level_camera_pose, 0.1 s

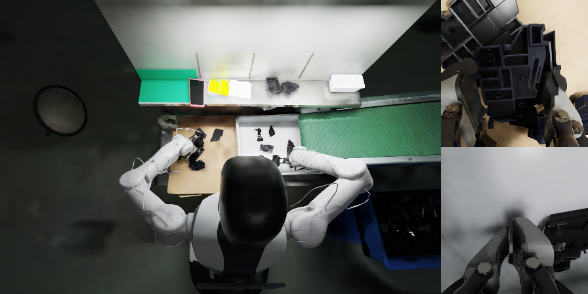R 435 1308 317, 8 99 13, 10 -14 99, 3. L -167 1290 399, 20 96 21, 70 1 -71, 55. Camera 1325, -1 95 30, 100 1 0
R609827329508599513510486599003 L458823350520596521570501429055

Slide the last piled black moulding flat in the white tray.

R609827329508599513510486599002 L459820350521595522570501429015
